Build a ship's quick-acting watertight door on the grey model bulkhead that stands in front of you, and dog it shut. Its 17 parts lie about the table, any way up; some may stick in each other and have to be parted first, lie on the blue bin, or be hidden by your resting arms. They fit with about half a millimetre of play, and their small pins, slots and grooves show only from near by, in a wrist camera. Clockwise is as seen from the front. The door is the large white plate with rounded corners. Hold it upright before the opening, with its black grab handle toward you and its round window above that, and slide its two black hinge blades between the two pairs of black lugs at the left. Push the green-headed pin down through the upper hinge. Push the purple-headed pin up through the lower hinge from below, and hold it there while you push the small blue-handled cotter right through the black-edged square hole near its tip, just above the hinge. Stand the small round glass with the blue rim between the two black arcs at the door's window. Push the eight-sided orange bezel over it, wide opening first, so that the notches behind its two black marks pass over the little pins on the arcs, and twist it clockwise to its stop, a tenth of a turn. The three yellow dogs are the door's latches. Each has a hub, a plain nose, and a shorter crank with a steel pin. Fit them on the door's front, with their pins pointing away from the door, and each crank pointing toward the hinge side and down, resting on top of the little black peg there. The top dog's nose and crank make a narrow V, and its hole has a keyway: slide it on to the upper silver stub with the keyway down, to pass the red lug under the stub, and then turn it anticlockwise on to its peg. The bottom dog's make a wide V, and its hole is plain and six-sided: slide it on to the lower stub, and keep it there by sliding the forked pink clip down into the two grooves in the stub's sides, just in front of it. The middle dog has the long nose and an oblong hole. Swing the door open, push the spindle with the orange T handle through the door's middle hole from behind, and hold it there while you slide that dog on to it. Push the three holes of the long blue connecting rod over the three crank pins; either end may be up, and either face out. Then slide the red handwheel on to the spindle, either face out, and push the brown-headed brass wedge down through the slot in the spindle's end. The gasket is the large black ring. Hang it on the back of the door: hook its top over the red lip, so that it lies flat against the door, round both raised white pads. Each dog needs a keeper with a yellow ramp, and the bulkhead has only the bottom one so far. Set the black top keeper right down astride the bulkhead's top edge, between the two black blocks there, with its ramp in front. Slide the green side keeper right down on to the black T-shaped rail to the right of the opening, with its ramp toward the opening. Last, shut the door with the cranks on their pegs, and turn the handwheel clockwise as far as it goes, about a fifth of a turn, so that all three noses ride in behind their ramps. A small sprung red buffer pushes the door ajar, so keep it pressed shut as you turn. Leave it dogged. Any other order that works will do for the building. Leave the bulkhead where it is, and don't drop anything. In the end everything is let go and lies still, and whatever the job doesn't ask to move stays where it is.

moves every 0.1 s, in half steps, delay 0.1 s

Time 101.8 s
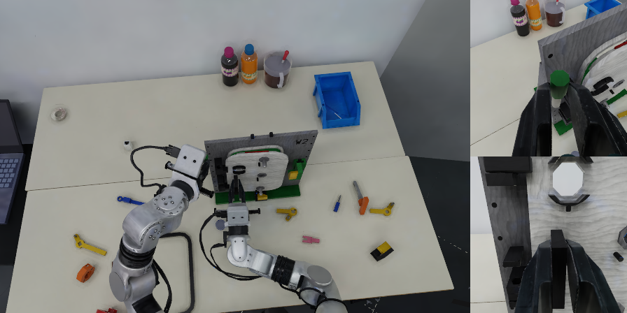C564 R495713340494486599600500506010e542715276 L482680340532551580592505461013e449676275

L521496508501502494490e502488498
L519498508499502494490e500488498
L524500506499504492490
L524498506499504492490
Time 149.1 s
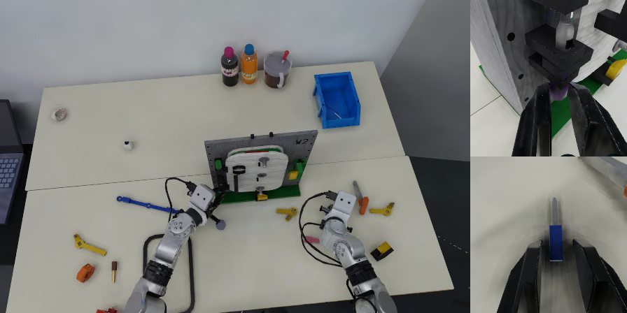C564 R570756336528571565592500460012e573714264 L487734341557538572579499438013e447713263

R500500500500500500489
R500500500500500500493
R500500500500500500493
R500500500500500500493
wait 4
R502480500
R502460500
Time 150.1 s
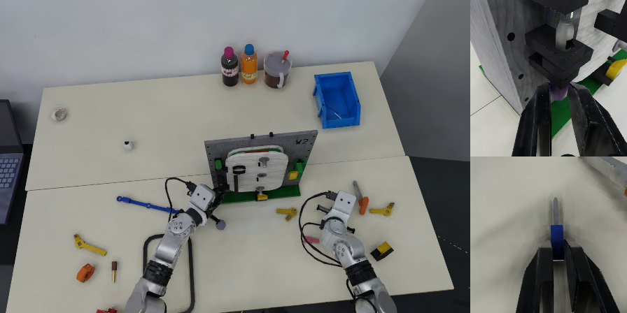C564 R570756336528571565592499461009e573713264 L487734341557538572579499438013e447713263

R496454498501496506493
R490458495501492514493
R483474488500484524493
R476486482499476534493
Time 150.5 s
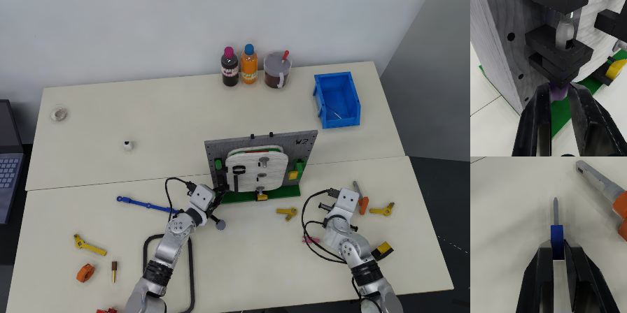C564 R569750335523572566593503464009e576711263 L487734341557538572579499438013e447713263

R474484476505474539493
R474476474506476541493
R475462470512476543493
R479452468514478543493e523502448
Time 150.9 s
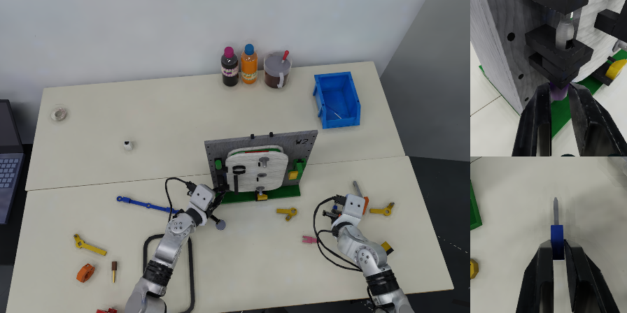C564 R565748330497574568594524478009e581709257 L487734341557538572579499438013e447713263

R485442461520480542493e520506437
R487430461525482540492
R498418454529484535492
R494410451533484535492
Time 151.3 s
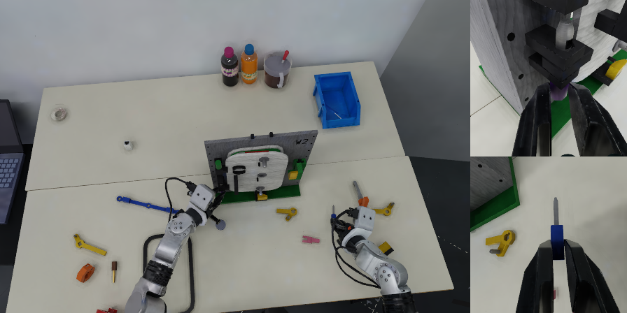C564 R562741322472564572587548491009e584709245 L487734341557538572579499438013e447713263

R497402447537488533492e501506420
R497394447541492532492e489516423
R506396450544500528492
R514408453540506524492
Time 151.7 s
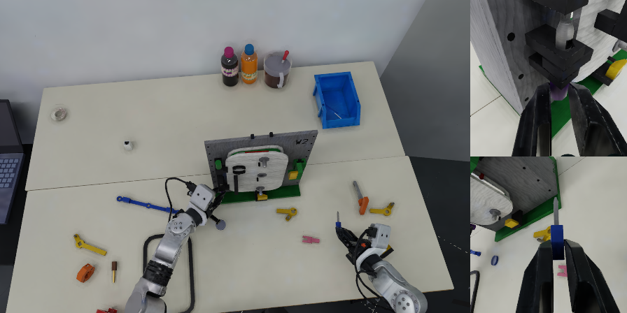C564 R561727312457541581576565508009e585710232 L487734341557538572579499438013e447713263

R525426468536516525492
R538440479532524525492
R547468490524532524492
R553488495518534526492e452542480
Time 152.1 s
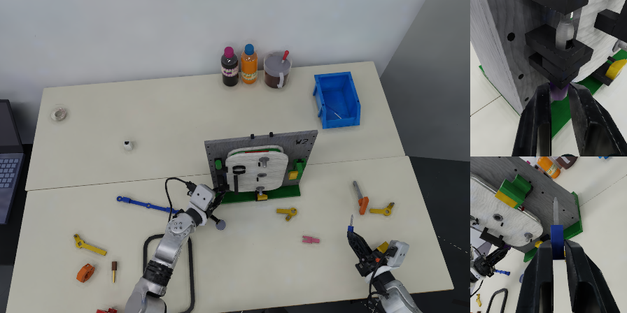C564 R565715308462516591567573515009e579715223 L487734341557538572579499438013e447713263

R546514504509534529492e448546495
R539534510503532532492
R518554520495526536492
R498566528490518539492
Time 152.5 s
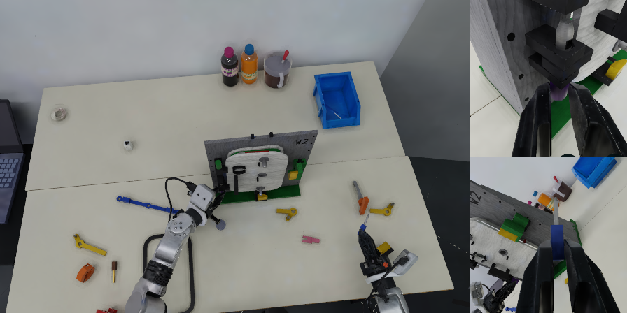C564 R572716309479503598554584509009e570723222 L487734341557538572579499438013e447713263

R471566534489508537492
R455564534487502535492
R449556530487498529492e455526530
R443546529488492525492e459522531
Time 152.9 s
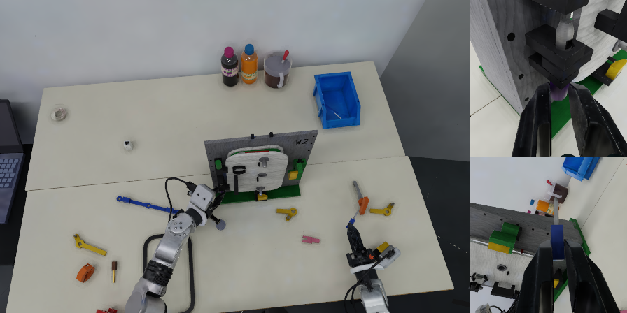C564 R566726317484503599532595503009e561729228 L487734341557538572579499438013e447713263

R431540528488486523492
R425538528490484523492
R415532525490482521492
R412524522490480519492
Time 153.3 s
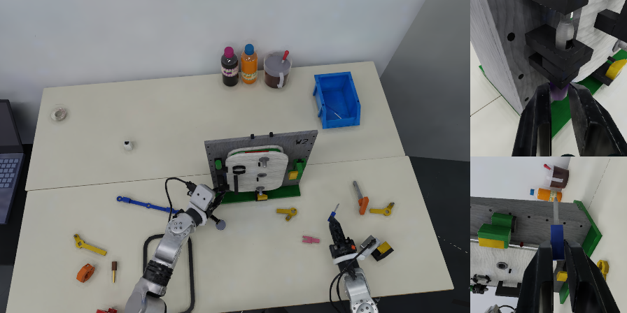C564 R556730322477504597521598501009e556732233 L487734341557538572579499438013e447713263

R410518522492480517492
R408514520492478517492
R406510518493478515492
R410508514493478513492
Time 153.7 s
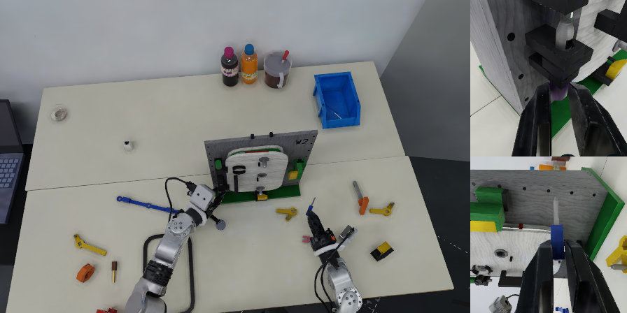C564 R541732327466504594510599499009e551733239 L487734341557538572579499438013e447713263

R407502510495476512492
R403498505495474510492e466500525
R422498501497478508492e468500517
R420496499497478506492
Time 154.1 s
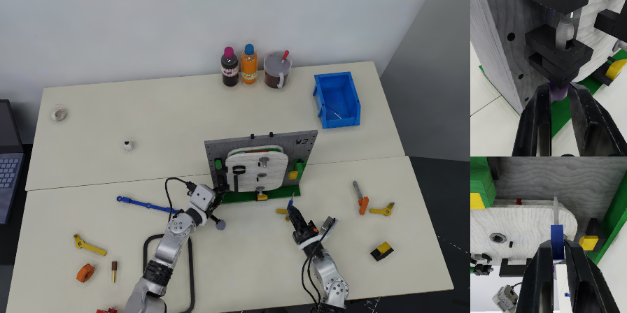C564 R526731329454503589504600499009e546733244 L487734341557538572579499438013e447713263

R420496501497478506492
R426494499497480508492
R420492493497476506492
R417488491500476504492
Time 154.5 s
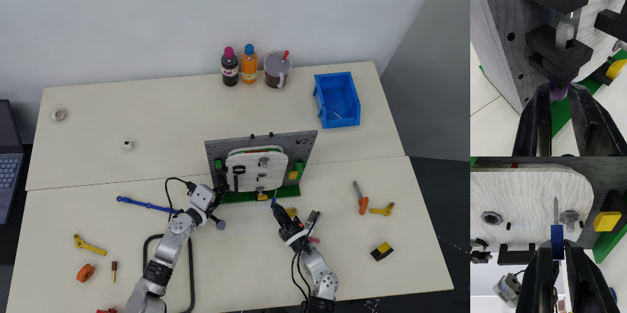C564 R519730331448503586503600498009e543733247 L487734341557538572579499438013e447713263

R435488490500480504492e491498511 Le500502498
R435488486500480504492
R453492488500484504492e500498504 Le500502498
R445484487502482504492
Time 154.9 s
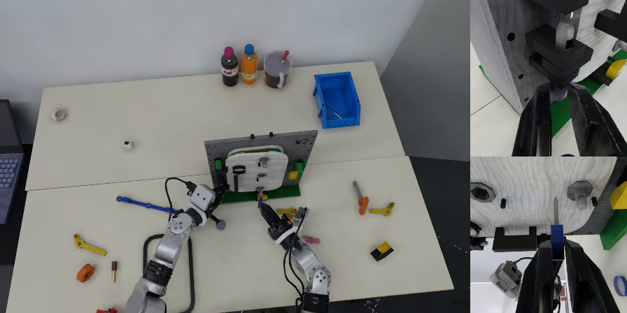C564 R509729330440503580502600498009e541732249 L487734341557538572579499438013e447713263

R431482484502480504492
R445484487502484504492e493498507 Le498502498
R439484485500482504492
R455490486500486502492e499498508 Le498500498
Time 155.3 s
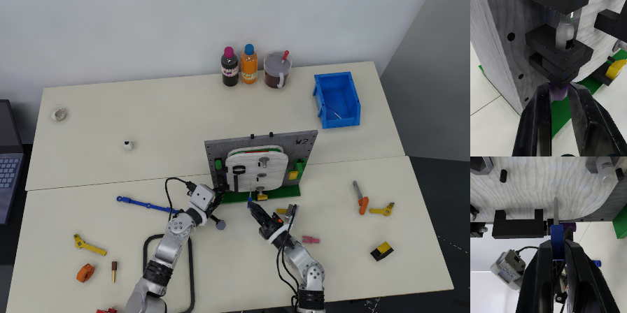C564 R502727329435502576502600499009e541732251 L487734341557538572579499438013e447713263

R449484485502484504492
R457490486500486504492e497498506 Le498500498
R455488488500486504492
R451486486500486504492
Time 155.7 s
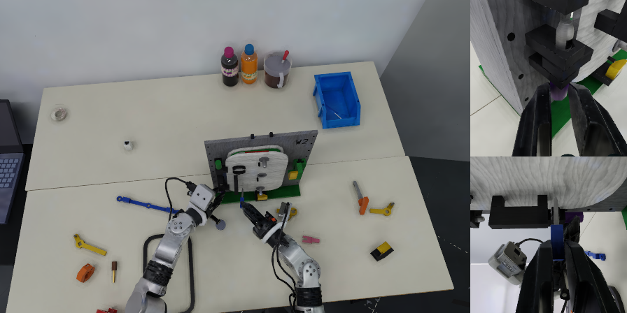C564 R498725329431502573502600499009e540731252 L487734341557538572579499438013e447713263

R461488487502488504492
R471492487500490504492e500498502 Le498500498
R469492487500490504492
R465488487502488504492
